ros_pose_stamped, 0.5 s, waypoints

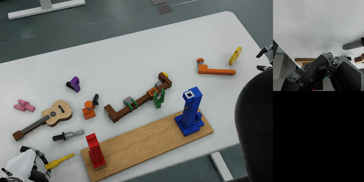R 442 -320 206, 43 90 -8, 89 -41 21, 28, tips -46 123 179, -51 174 197, -52 124 145, -72 130 134, -91 136 124. L 353 338 40, 16 -70 -70, 98 22 1, 15, tips 52 116 185, 55 168 196, 55 125 144, 76 130 135, 96 133 126. Camera -14 172 858, 56 -15 -82, -26 -97 0
right_pose: {position: {x: 0.4420, y: -0.3196, z: 0.2063}, orientation: {x: -0.578, y: -0.453, z: -0.609, w: 0.300}}
right_gripper: {position: 0.0284}
right_thumb: {thumb_x: -0.0461, thumb_y: 0.1230, thumb_z: 0.1786}
right_index: {index_x: -0.0513, index_y: 0.1742, index_z: 0.1966}
right_middle: {middle_x: -0.0524, middle_y: 0.1245, middle_z: 0.1449}
right_ring: {ring_x: -0.0716, ring_y: 0.1301, ring_z: 0.1338}
right_little: {little_x: -0.0909, little_y: 0.1361, little_z: 0.1237}
left_pose: {position: {x: 0.3534, y: 0.3378, z: 0.0401}, orientation: {x: 0.579, y: 0.717, z: -0.238, w: 0.306}}
left_gripper: {position: 0.0145}
left_thumb: {thumb_x: 0.0516, thumb_y: 0.1161, thumb_z: 0.1851}
left_index: {index_x: 0.0550, index_y: 0.1685, index_z: 0.1955}
left_middle: {middle_x: 0.0550, middle_y: 0.1250, middle_z: 0.1440}
left_ring: {ring_x: 0.0759, ring_y: 0.1297, ring_z: 0.1353}
left_little: {little_x: 0.0962, little_y: 0.1333, little_z: 0.1264}

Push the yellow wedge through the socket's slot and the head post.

right_pose: {position: {x: 0.4420, y: -0.3198, z: 0.2063}, orientation: {x: -0.578, y: -0.453, z: -0.609, w: 0.300}}
right_gripper: {position: 0.0323}
right_thumb: {thumb_x: -0.0461, thumb_y: 0.1232, thumb_z: 0.1785}
right_index: {index_x: -0.0514, index_y: 0.1736, index_z: 0.1965}
left_pose: {position: {x: 0.3415, y: 0.3248, z: 0.0352}, orientation: {x: 0.596, y: 0.705, z: -0.246, w: 0.296}}
left_gripper: {position: 0.0000}
left_index: {index_x: 0.0549, index_y: 0.1683, index_z: 0.1955}
